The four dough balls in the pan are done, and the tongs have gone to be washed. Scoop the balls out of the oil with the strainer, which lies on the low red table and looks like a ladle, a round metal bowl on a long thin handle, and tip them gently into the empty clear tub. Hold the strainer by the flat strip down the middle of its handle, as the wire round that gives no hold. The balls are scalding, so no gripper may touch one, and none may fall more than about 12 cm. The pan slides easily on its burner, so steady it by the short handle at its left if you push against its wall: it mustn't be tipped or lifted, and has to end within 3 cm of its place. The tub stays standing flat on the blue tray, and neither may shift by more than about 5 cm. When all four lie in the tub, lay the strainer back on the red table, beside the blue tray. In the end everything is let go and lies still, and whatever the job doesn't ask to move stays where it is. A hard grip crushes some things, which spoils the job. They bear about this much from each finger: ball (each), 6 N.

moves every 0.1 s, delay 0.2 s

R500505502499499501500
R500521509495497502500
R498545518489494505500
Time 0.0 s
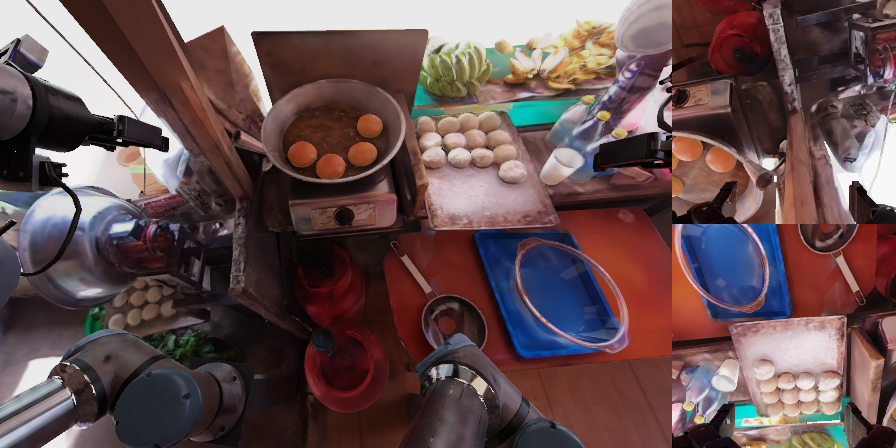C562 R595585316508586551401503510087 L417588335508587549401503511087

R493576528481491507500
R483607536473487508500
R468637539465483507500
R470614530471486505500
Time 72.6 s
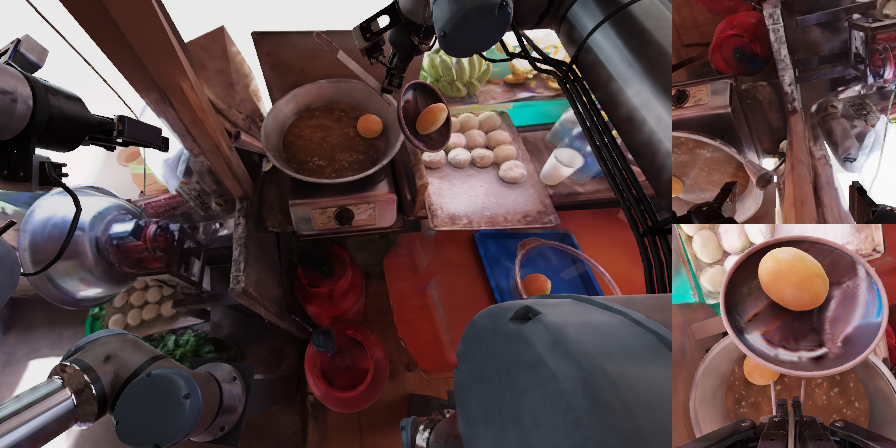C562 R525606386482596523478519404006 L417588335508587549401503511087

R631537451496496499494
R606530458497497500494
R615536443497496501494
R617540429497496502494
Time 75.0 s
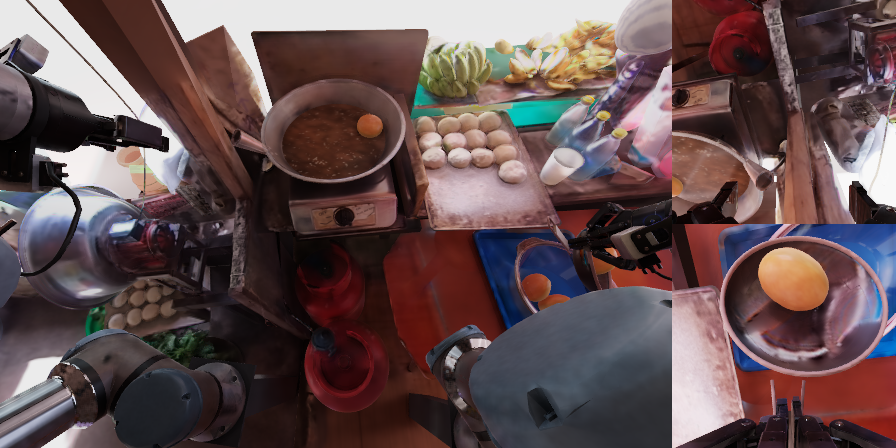C562 R617649313470594518490516402006 L417588335508587549401503511087

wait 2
R498505501
R496510502501500501494
R494515503501500503494
R493518503501500505494
R492520503502500508494
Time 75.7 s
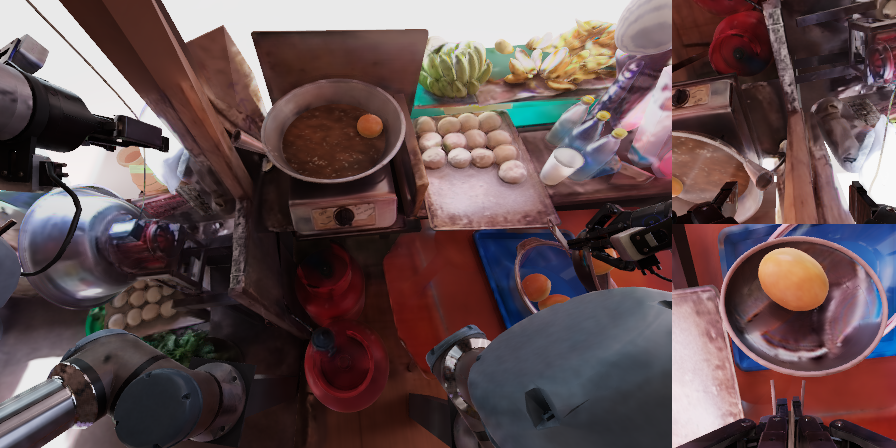C562 R617649313470594518490516402006 L417588335508587549401503511087

R493521503503500511494
R496519501504500516494
R499518500506500520494
R504511499507500523494
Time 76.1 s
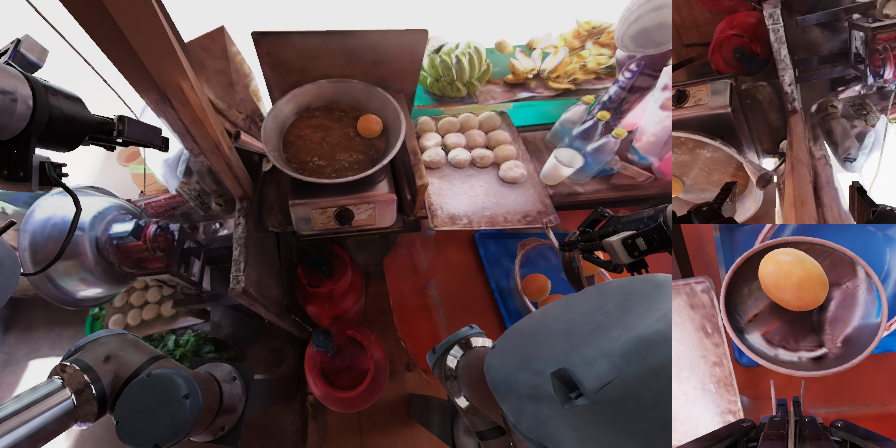C562 R615654314463591520489517402006 L417588335508587549401503511087

R510504498508500525494
R513496497508500525494
R515491497508500524494
R516488496507500522494
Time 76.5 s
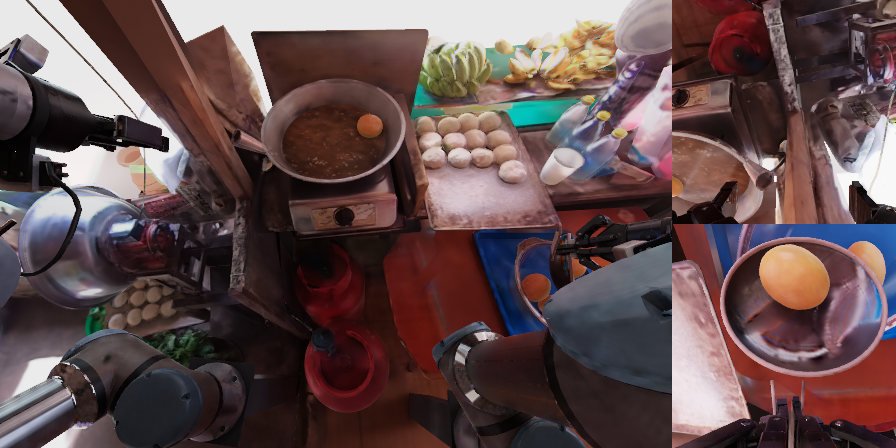C562 R615657313449582524486520403006 L417588335508587549401503511087

R517487496507501521494
R518487496506501520494
R518487495506501520494
R519488495506500520494
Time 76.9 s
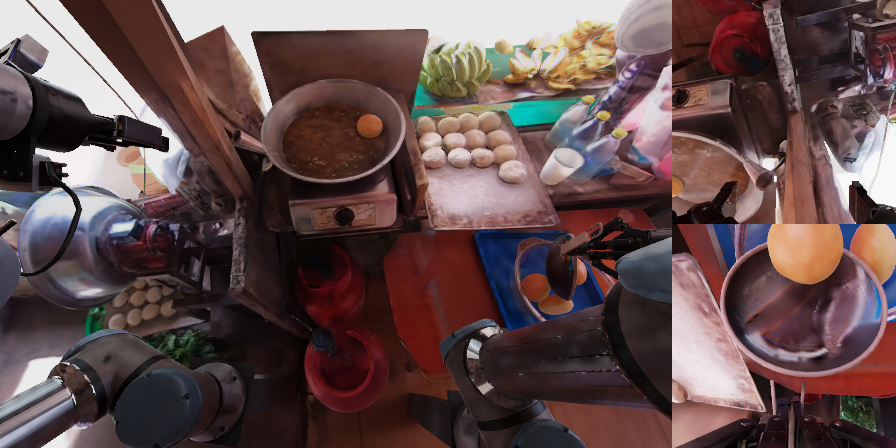C562 R619654312432568529481523404006 L417588335508587549401503511087

R520488495506500520494
R520489495506500520494
R520490495506500520494
R516488496504500512494
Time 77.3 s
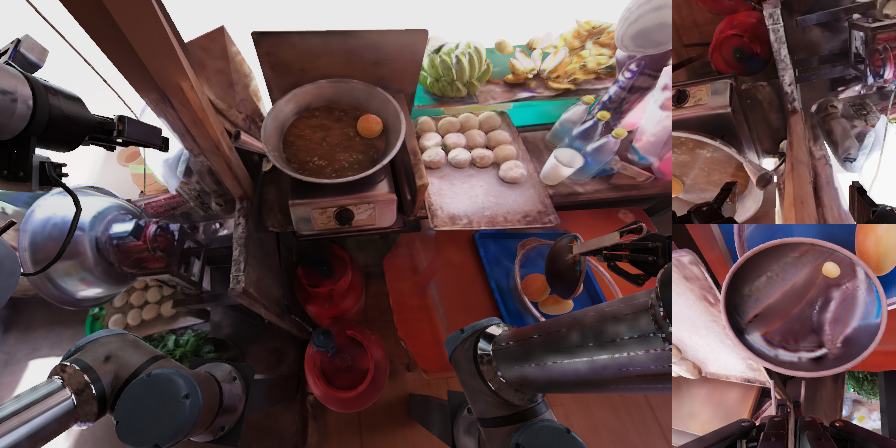C562 R624651311422554532477524406006 L417588335508587549401503511087

R512486497502500505494
R508483498500500497494
R506481499498500491494
R504479499496500487494
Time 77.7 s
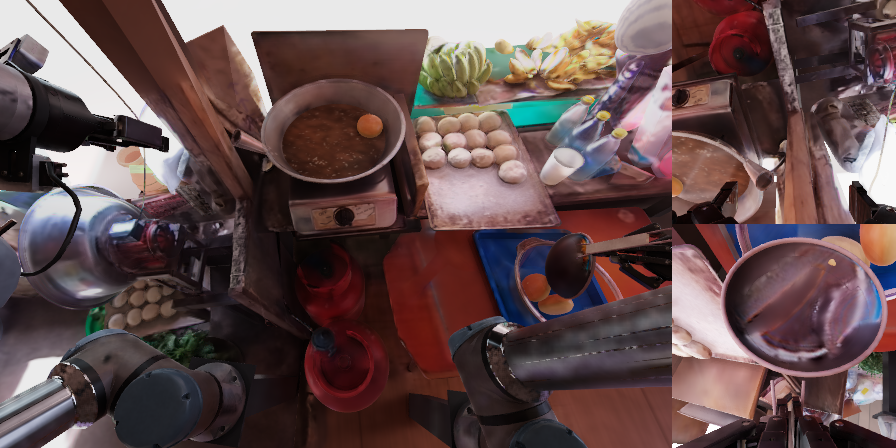C562 R627648310418545534475525406006 L417588335508587549401503511087

R503479500495500484494
R501479500494500481494
R501479500493500478494
R500480500492500476494
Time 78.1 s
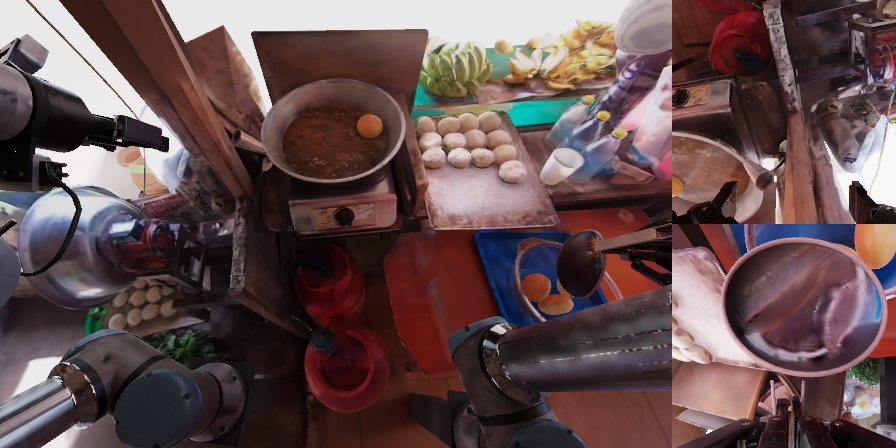C562 R628643310423555532478524406006 L417588335508587549401503511087

R501481500491500473494
R502483499491500472494
R503485499491500471494
R504488499491500470494
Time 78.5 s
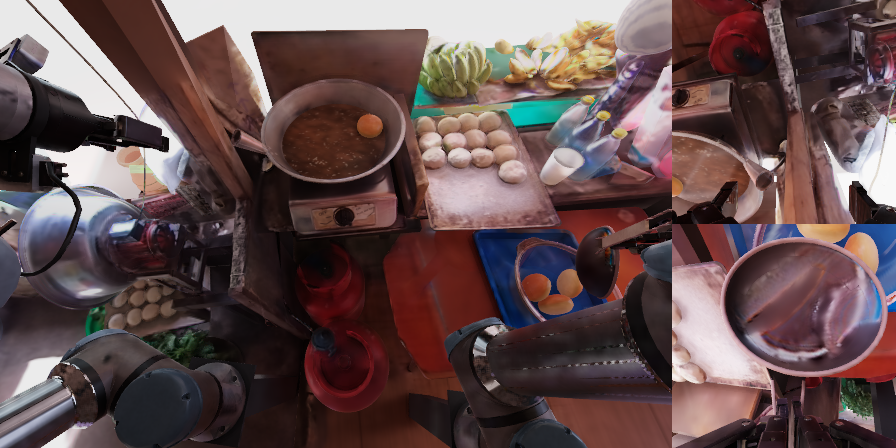C562 R628639310434570529482523404006 L417588335508587549401503511087

R506491499491500470494
R505494499493500477494
R504496499495501484494
R503498500497501491494
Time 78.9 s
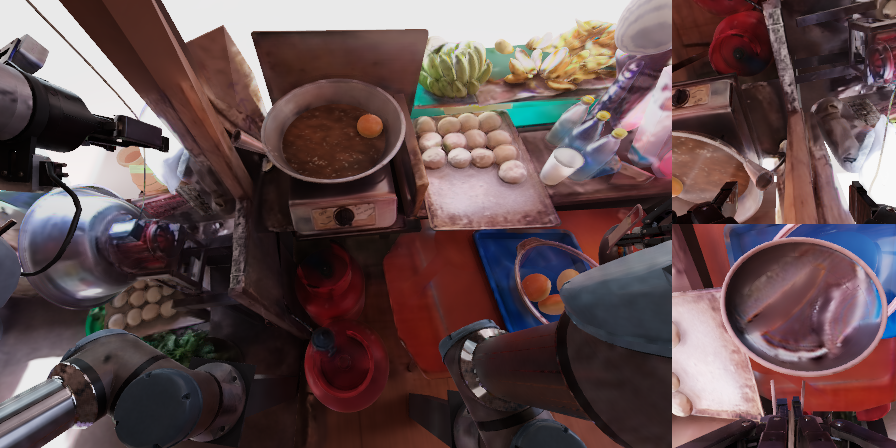C562 R629636309456587522488518402006 L417588335508587549401503511087

R502499500499500495494
hold
hold
hold
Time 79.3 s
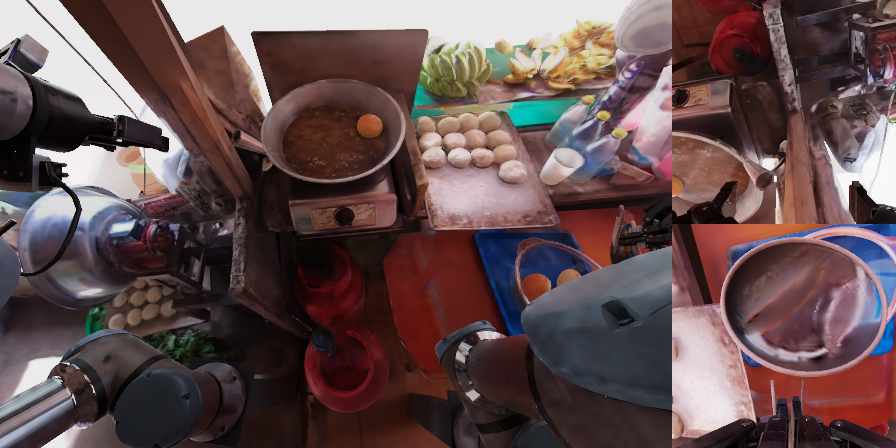C562 R630635309463590520489517402006 L417588335508587549401503511087

hold
hold
hold
R499499502
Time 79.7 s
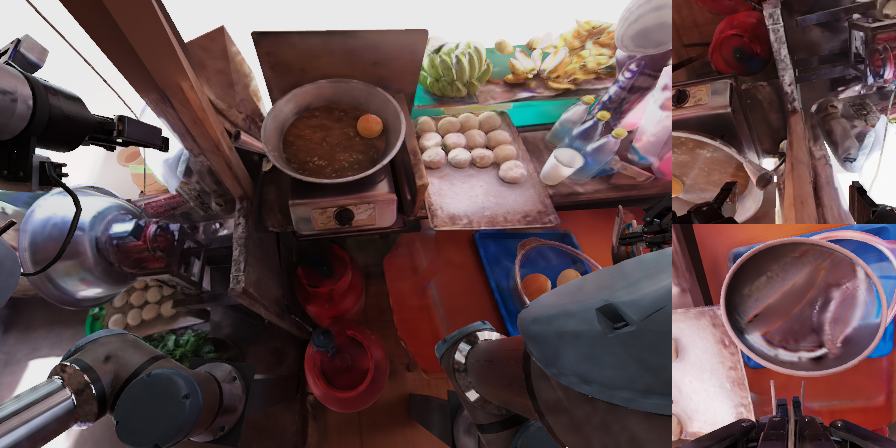C562 R630635309463591520489517402006 L417588335508587549401503511087

R497497508499498500494
R494494519498496499494
R490489532496493497494
R484485546495490495494
R476481561494487493494
R466478575494485492494
R453475588494483490494
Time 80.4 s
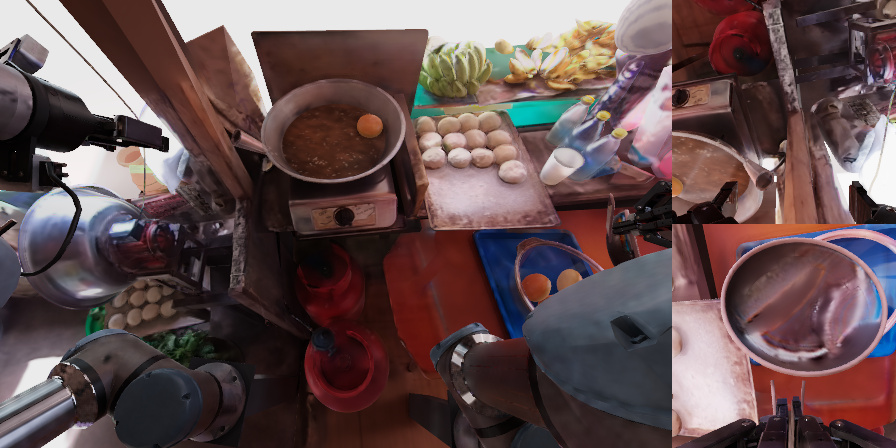C562 R627633316464592516495515401006 L417588335508587549401503511087

R438473599494481489494
R420472608495480487494
R433478585497484490494
R418478587498484489494
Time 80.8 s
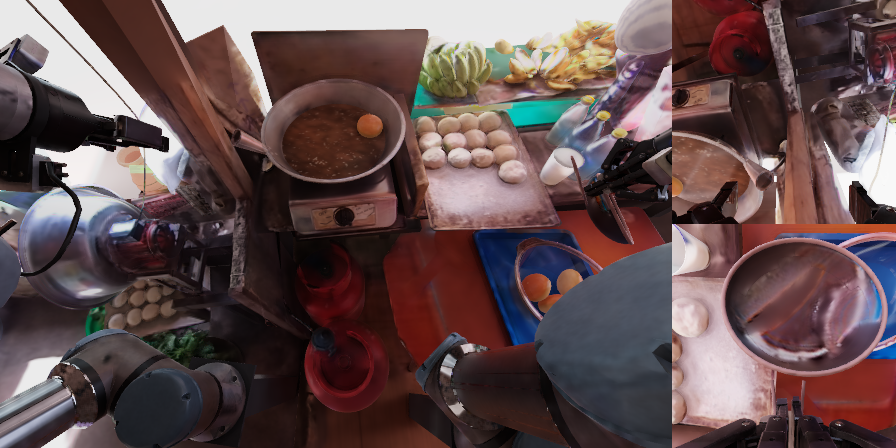C562 R617627336470595506510509401006 L417588335508587549401503511087

R400478589500483488494
R417483570500487491494
R395481574501485490494
R375481573503484489494
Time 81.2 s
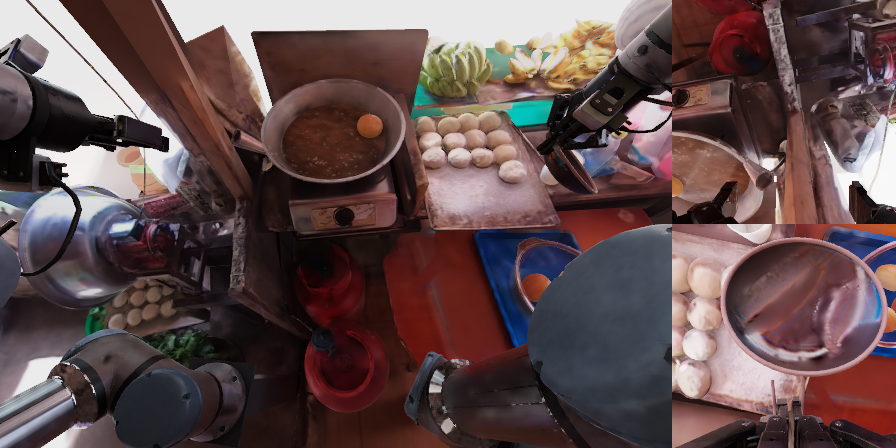C562 R598622357479598500525505403006 L417588335508587549401503511087

R396485557503487491494
R374484556504486491494
R405488539503490493494
R383487538505488493494
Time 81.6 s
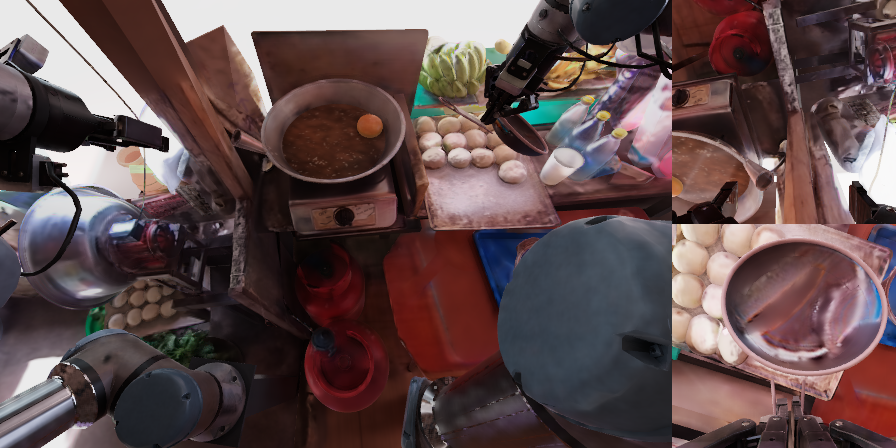C562 R572617374487599499537504407006 L417588335508587549401503511087

R362486534506487493494
R386489526505489494494
R369488520506488494494
R361489512507488495494
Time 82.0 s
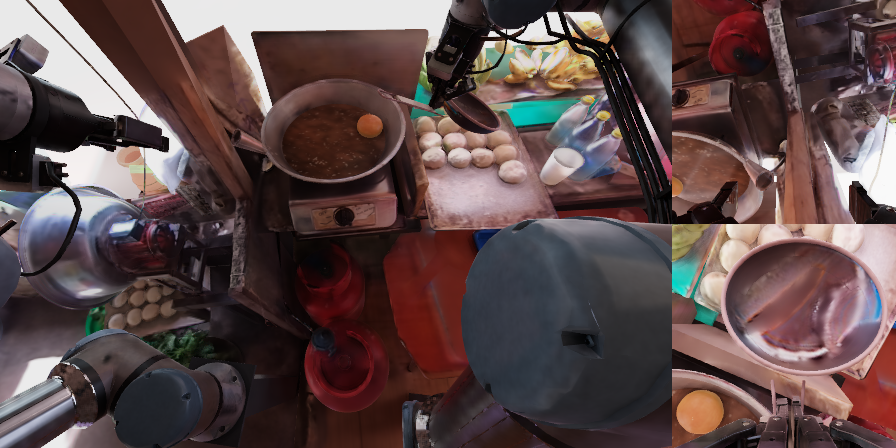C562 R540614385494600503548505412006 L417588335508587549401503511087

R389491507506491496494
R383491500506491497494
R385492494506491497494
R388493490506491498494
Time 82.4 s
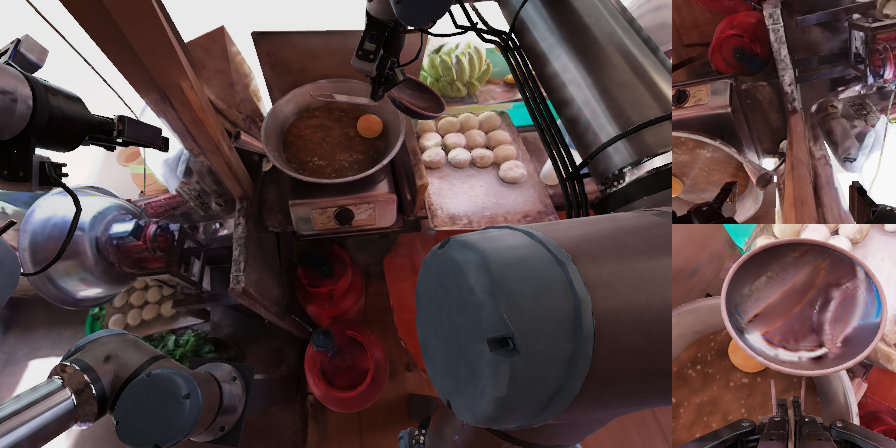C562 R514612388497600507555507417006 L417588335508587549401503511087

R399494488506492498494
R423496489505494499494
R449497492503496499494
R470499495
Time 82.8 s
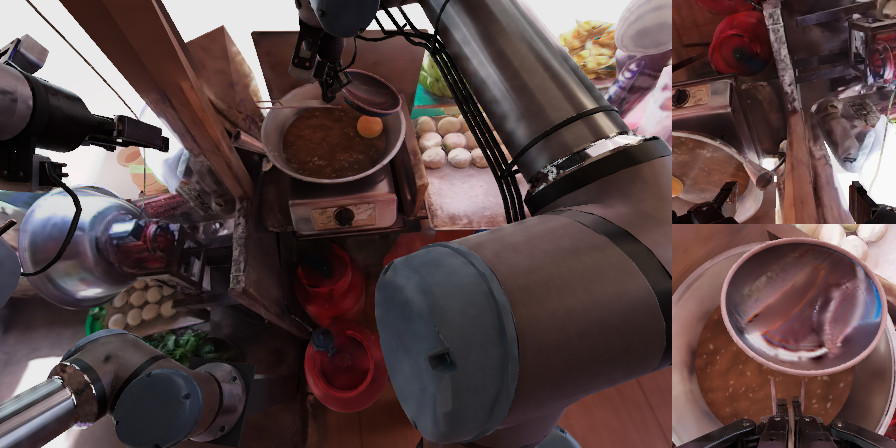C562 R485610385499599512561510422006 L417588335508587549401503511087

R485499498
R493500499
R497500500
hold
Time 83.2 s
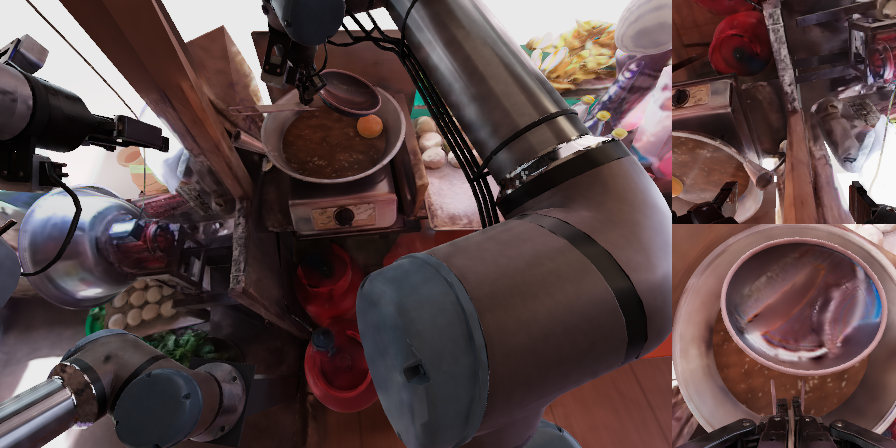C562 R478609384499599514563511423006 L417588335508587549401503511087

hold
hold
hold
hold
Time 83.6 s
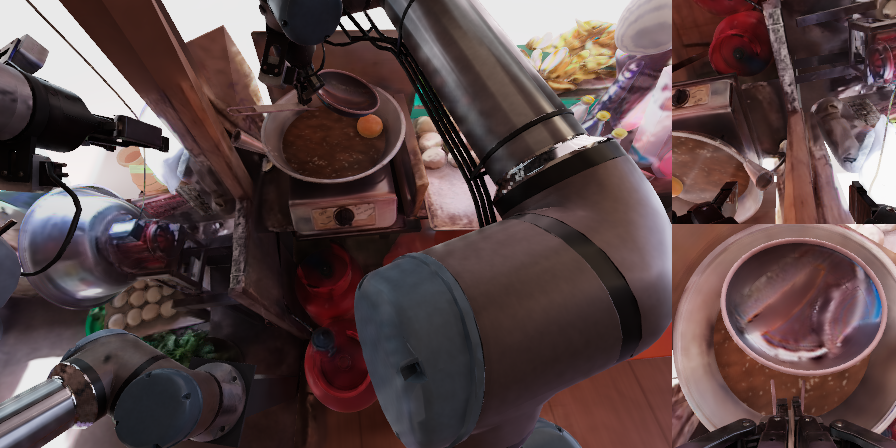C562 R477609384499599513563511423006 L417588335508587549401503511087

hold
R498502499497500508494
R496504499495500515494
R495508499492500521494
R496508499491500526494
R497512500491500525494
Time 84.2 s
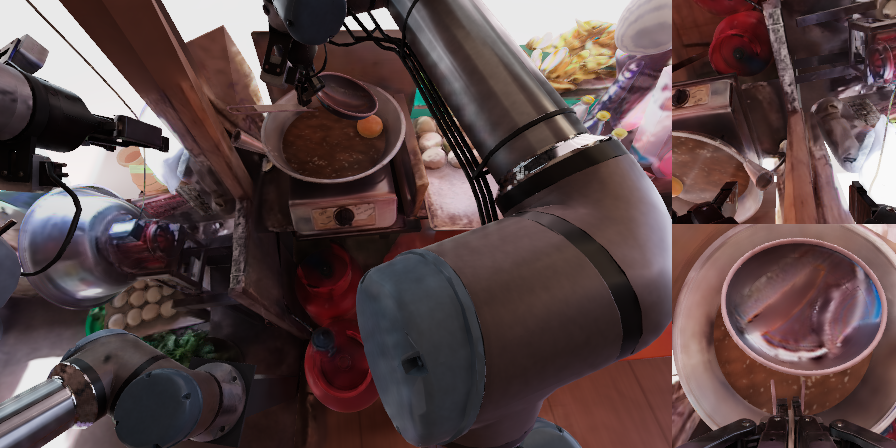C562 R477610384494599511562512423006 L417588335508587549401503511087

R498514500491500524494
R499517500492500520494
R499518500494500517494
R499519500495500514494
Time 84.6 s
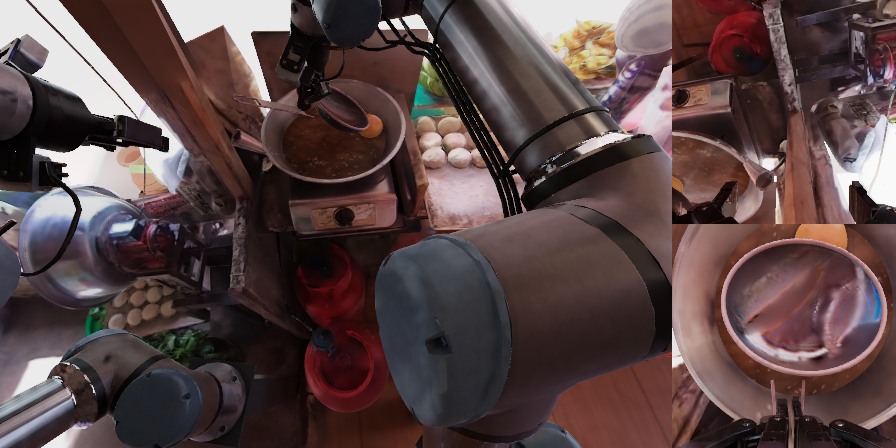C562 R476613384474596503559519421006 L417588335508587549401503511087

R499520499496500512494
R500520500497500509494
R502520500498500507494
R504520501499500505494
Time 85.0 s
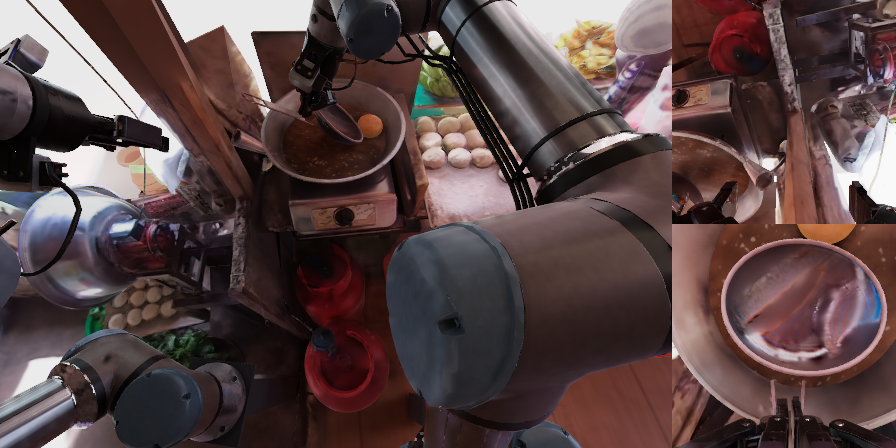C562 R476618384462592499556522420006 L417588335508587549401503511087

R506519501499500503494
R509518502
R511517503500500502494
R514513505
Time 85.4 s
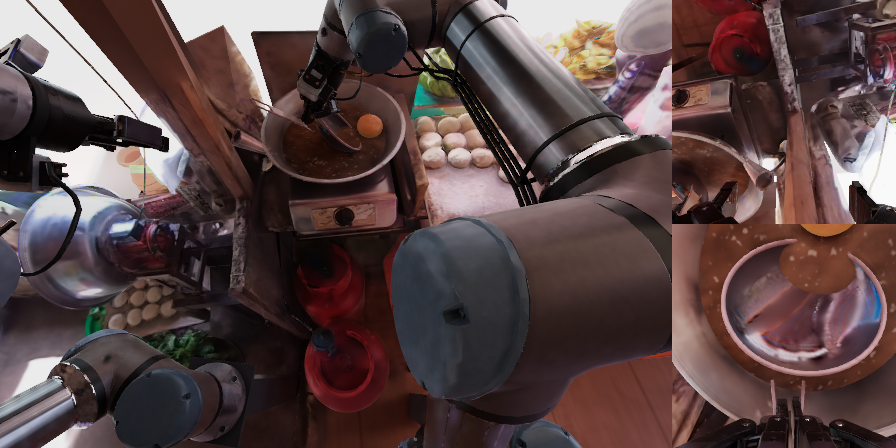C562 R476623384458591497555523420006 L417588335508587549401503511087

R516510506
R518506507
R519503507
R520502507
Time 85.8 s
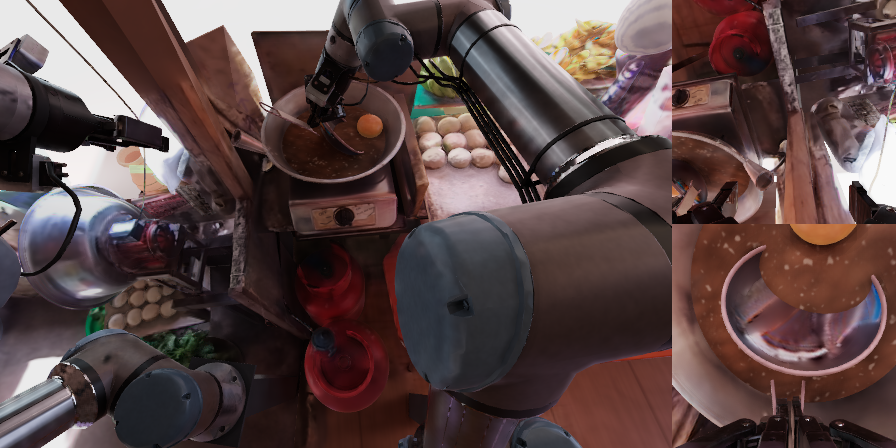C562 R480627386457590497555524420006 L417588335508587549401503511087

R521501507
R521501506
R521501506
R520501506500500499494
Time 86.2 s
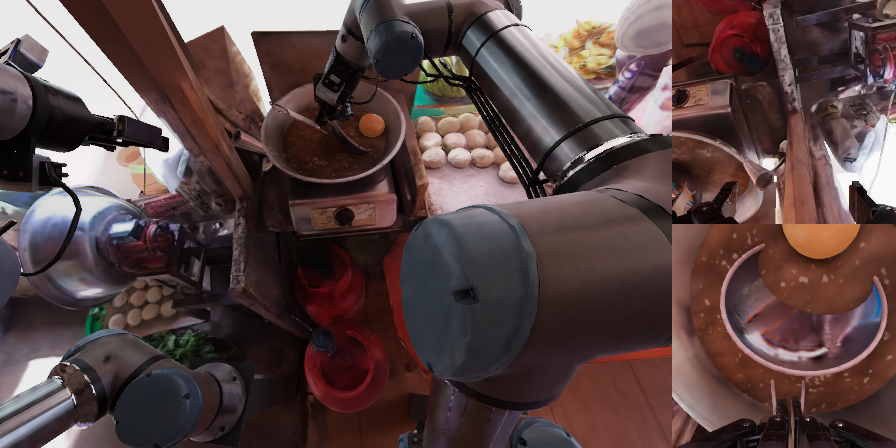C562 R484627387456590497555524420006 L417588335508587549401503511087

R519502506501500498494
R517503506501500497494
R515504506502500495494
R511506504503499493494
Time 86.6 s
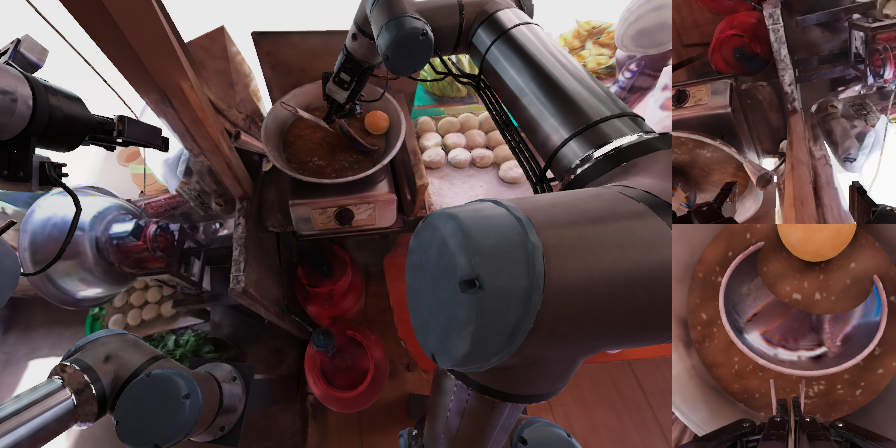C562 R489628389457590497555524420006 L417588335508587549401503511087

R508508503504499491494
R502512502505499487494
R498515500506500484494
R495518498507500482494
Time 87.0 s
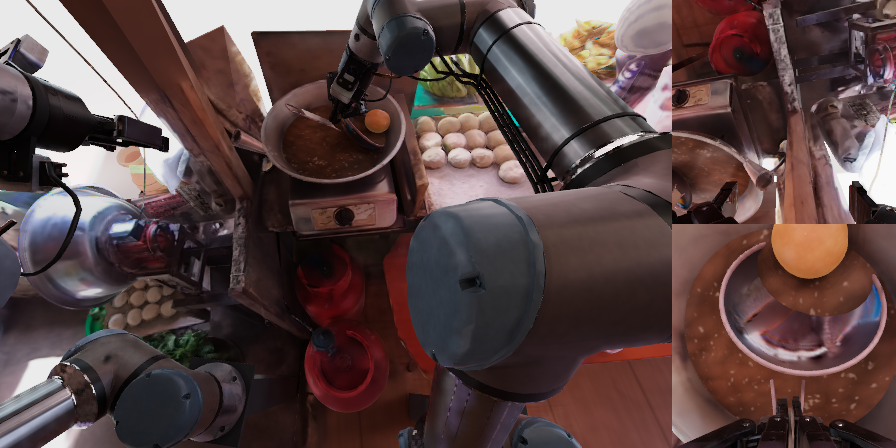C562 R492629390462592499556522421006 L417588335508587549401503511087

R493519497507500481494
R491519496507500481494
R490519496507500482494
R489519495507500483494
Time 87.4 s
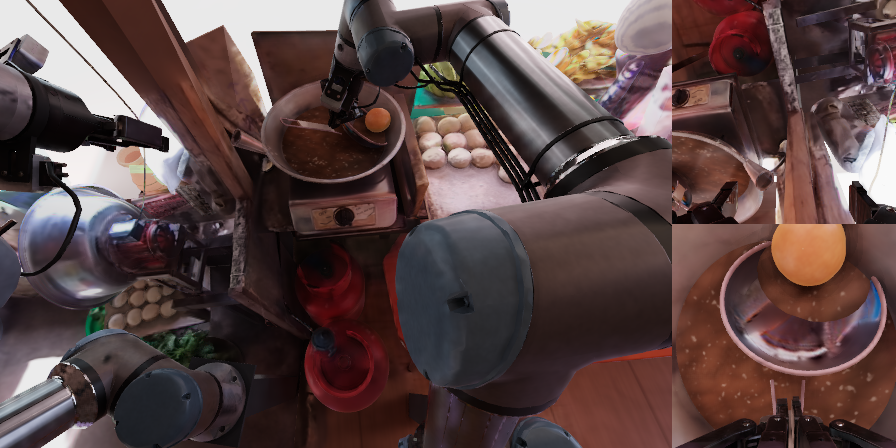C562 R491634390478597505560518422006 L417588335508587549401503511087

R489519495506500483494
R489519495506500483494
R489519496506500483494
R490516496505500487494
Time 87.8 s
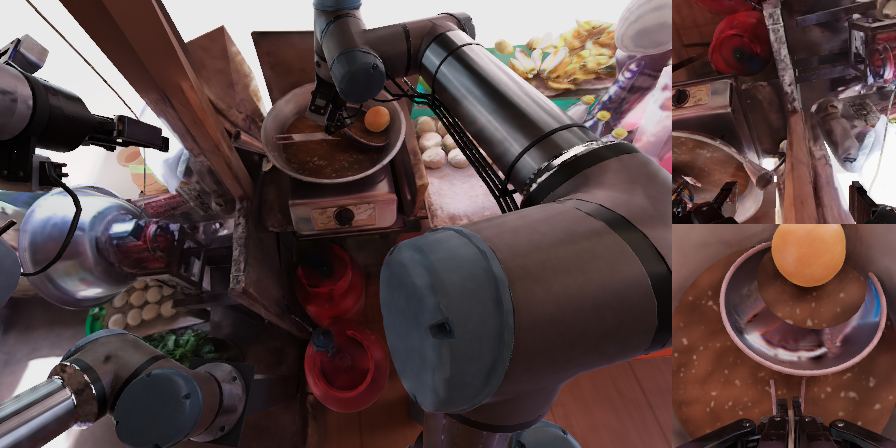C562 R489637389490599510562514423006 L417588335508587549401503511087

R492512497503500491494
R496503498500500500494
R499495499496500508494
R503489500494500513494
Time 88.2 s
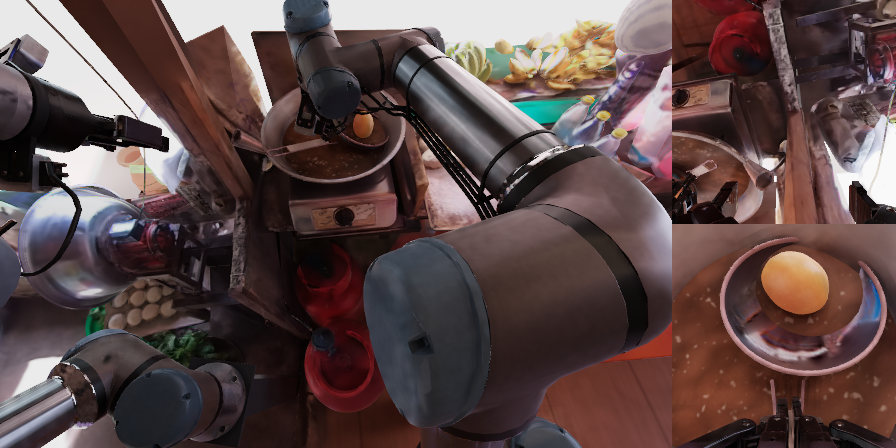C562 R486641388501599514563510423006 L417588335508587549401503511087

R506484501493500516494
R509479503494500517494
R510479504494500518494
R511479504494500517494
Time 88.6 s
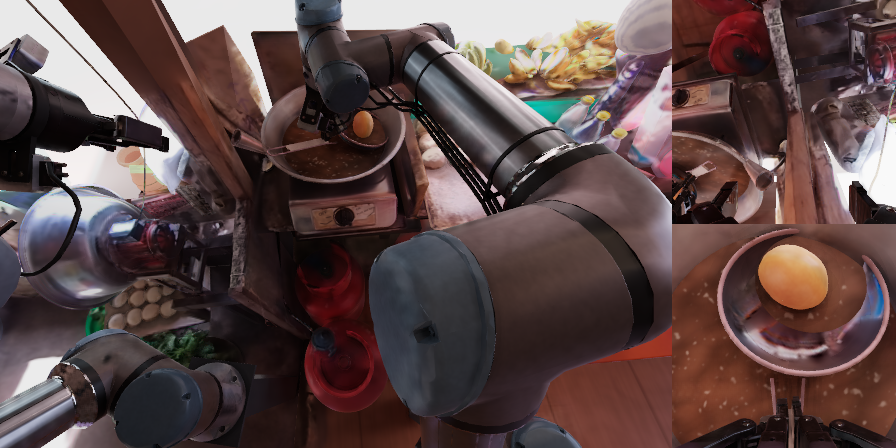C562 R487640388493599509562511423006 L417588335508587549401503511087

R511479505495500516494
R510478504495500514494
R509477503496499512494
R508475503497499510494
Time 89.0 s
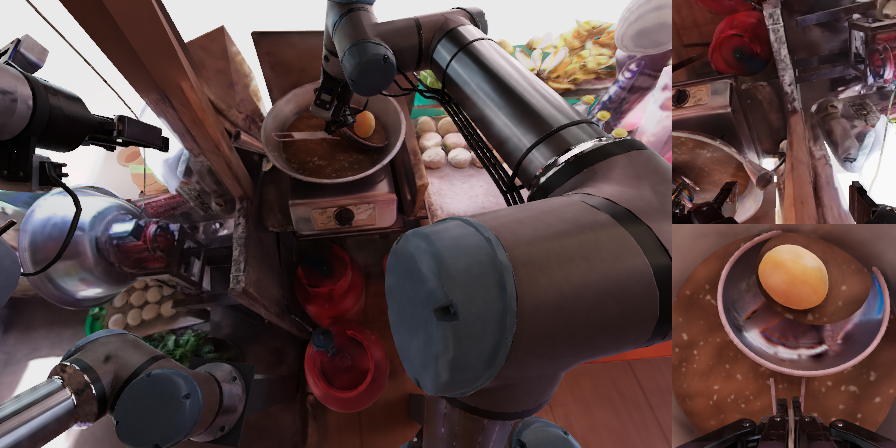C562 R489636389479598504560516422006 L417588335508587549401503511087

R507475502498500508494
R506474502499500507494
R505474502499500505494
R504474501499500504494
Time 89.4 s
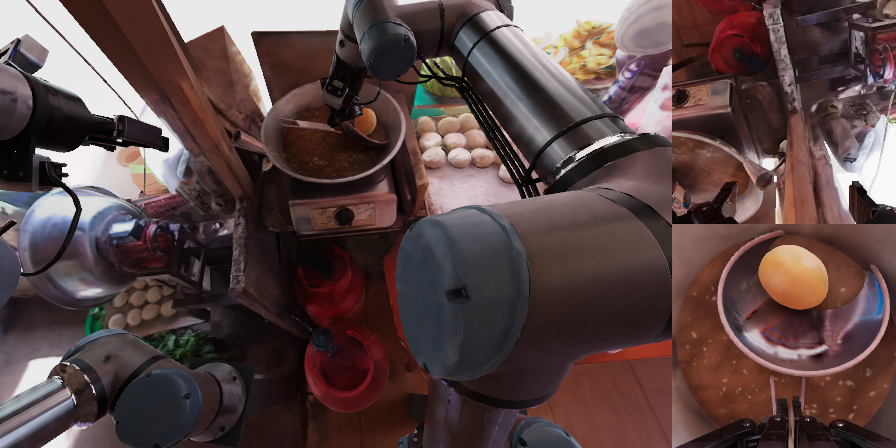C562 R491631390471596501559519421006 L417588335508587549401503511087

R504475501499500504494
R504475501499500503494
R504475501499500503494
R503474501
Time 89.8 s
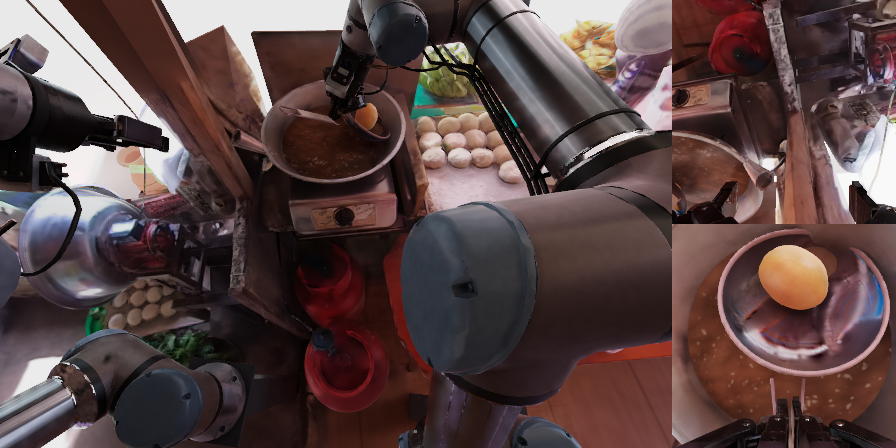C562 R492625390467594500558520421006 L417588335508587549401503511087

R503475501
R502475501
R501476500
R500476500
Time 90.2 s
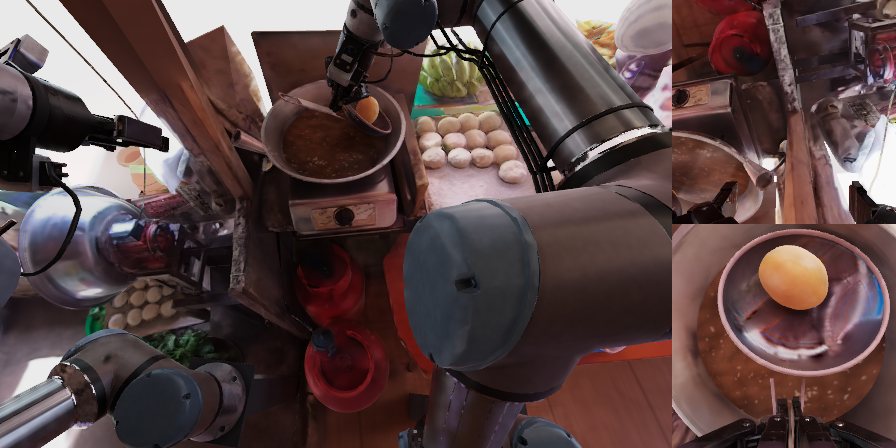C562 R493619390465594499558520421006 L417588335508587549401503511087

R500477500
R500477500
R500477500
R500477500
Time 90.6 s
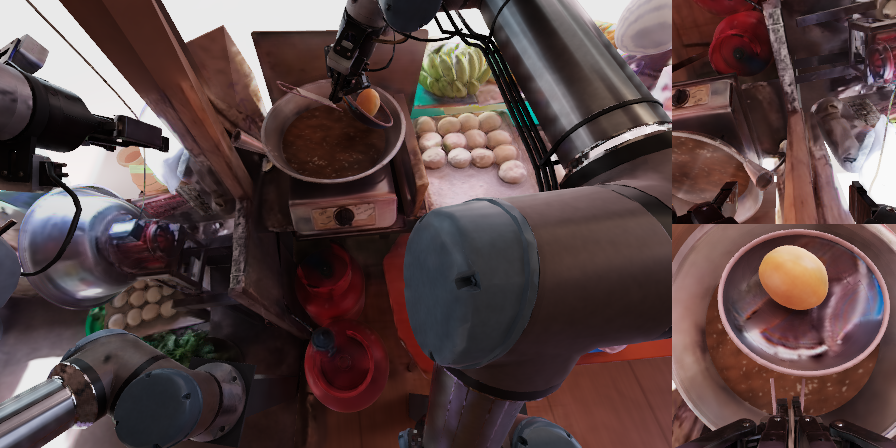C562 R493614391465594499558520421006 L417588335508587549401503511087

R500477500
R500477500
R500476500
R500476500
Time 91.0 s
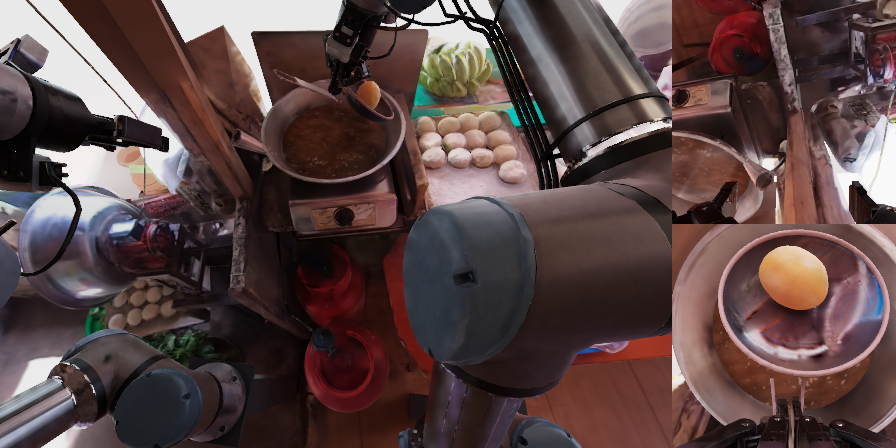C562 R493608391465594499558520421006 L417588335508587549401503511087

R500477500
R500483500
R500489500
R500494500
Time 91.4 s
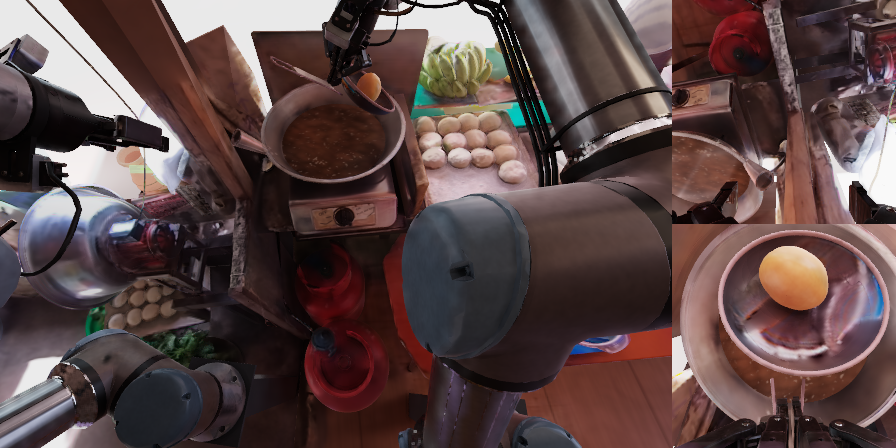C562 R493603391465594499558520421006 L417588335508587549401503511087

R500497500
hold
hold
hold
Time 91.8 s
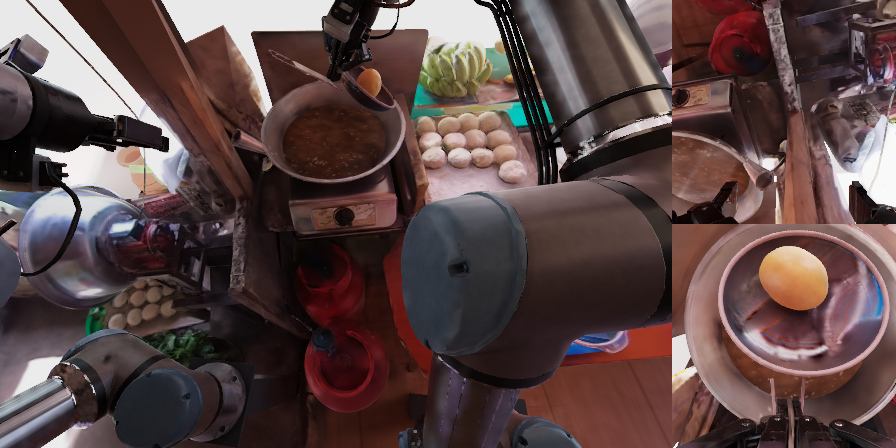C562 R493600391465594499558520421006 L417588335508587549401503511087

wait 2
R508502501
R529504503500503500494
R561507503499507499494
R600509501498512498494
R639514494497517498494
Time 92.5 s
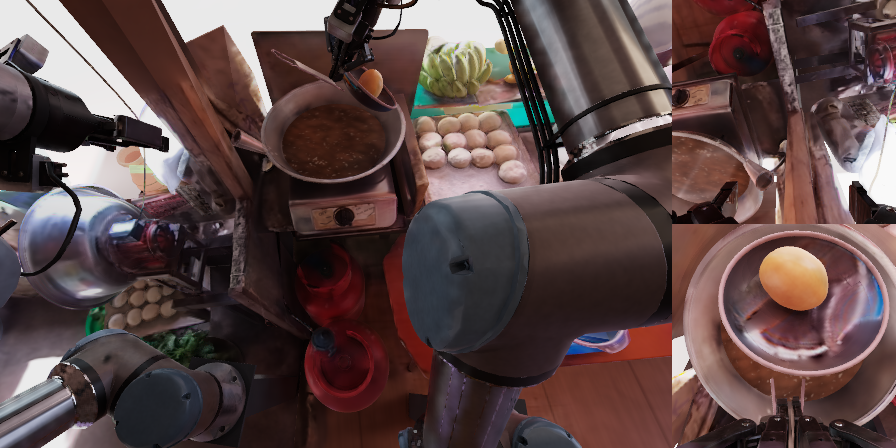C562 R496601391465594499557520420006 L417588335508587549401503511087

R619512493497514498494
R642517481496518498494
R605513482497513498494
R632519466496517498494
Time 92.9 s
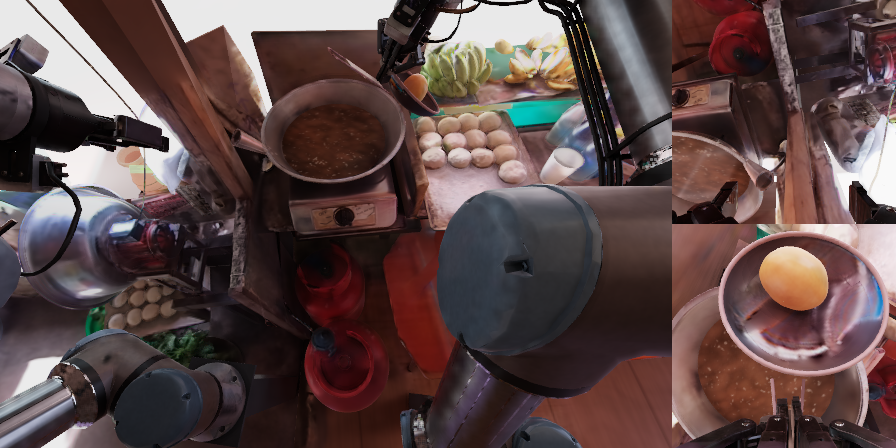C562 R523604391466594501548518414006 L417588335508587549401503511087

R600515471497513499494
R629522451495518499494
R598517459496514499494
R623525435495519499494
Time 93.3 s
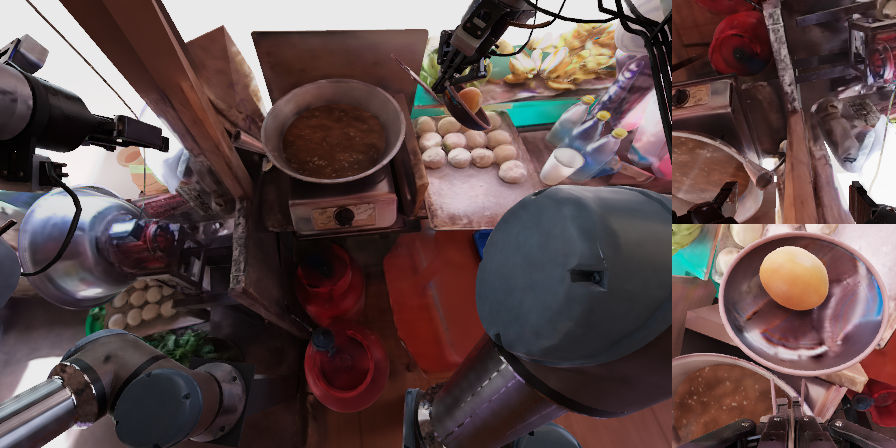C562 R552608385468595502537514408006 L417588335508587549401503511087

R593520447496515500494
R612529422495519500494
R584522437496515500494
R597531412495519501494
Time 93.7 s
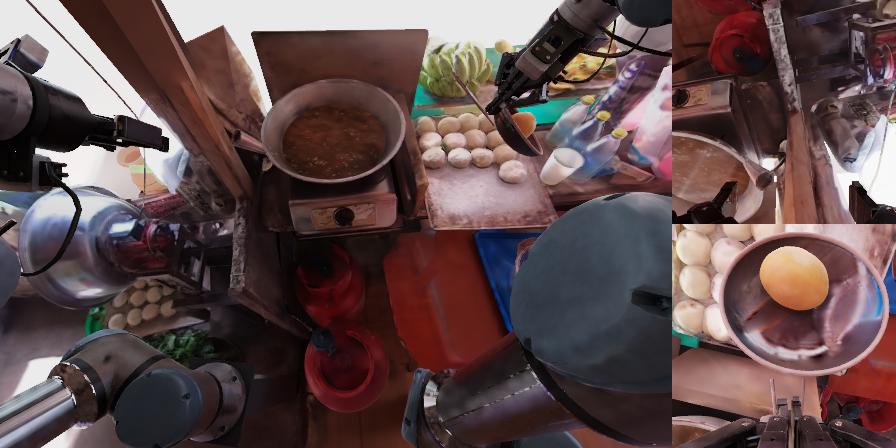C562 R579614373469595503524510403006 L417588335508587549401503511087

R571524430496515501494
R579533407496519502494
R578541389495522502494
R561534407496518502494
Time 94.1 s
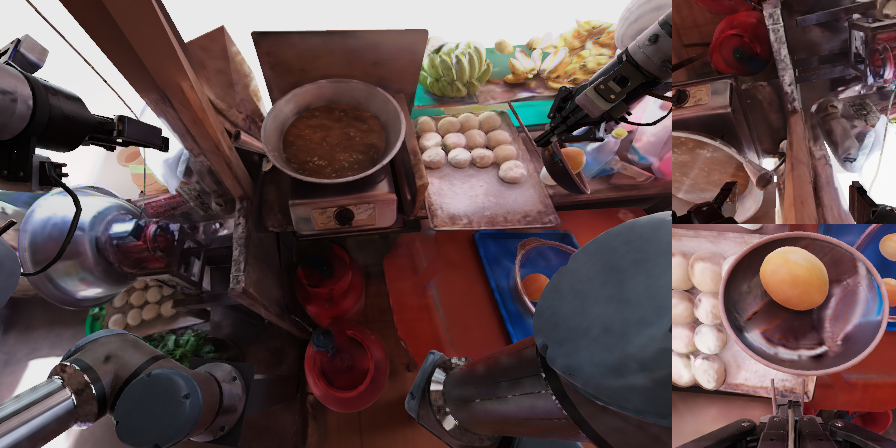C562 R601620355468595503510507401006 L417588335508587549401503511087

R555540396496520503494
R544542393496520503494
R535545391496521504494
R525544397496520504494
